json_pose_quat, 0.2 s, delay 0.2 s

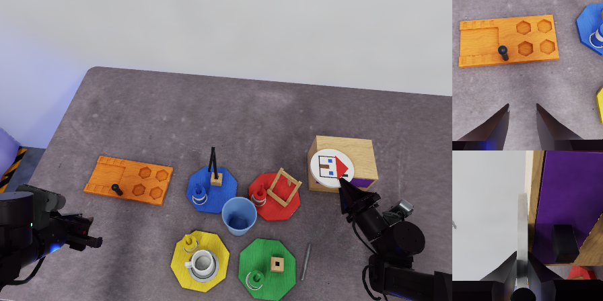R 486 -250 113, 86 52 0, 0 0 -100, 9. L 296 314 198, 57 -8 -82, -14 -99 0, 25. Camera 152 -4 782, 51 7 -86, 12 -99 -1
{"right": {"position": [0.486, -0.250, 0.113], "rotation": [0.616, -0.616, 0.347, -0.347], "gripper": 0.009}, "left": {"position": [0.296, 0.314, 0.198], "rotation": [0.020, 0.951, -0.066, 0.302], "gripper": 0.025}}

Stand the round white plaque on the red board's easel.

{"right": {"position": [0.459, -0.252, 0.142], "rotation": [0.592, -0.646, 0.321, -0.360], "gripper": 0.000}, "left": {"gripper": 0.026}}
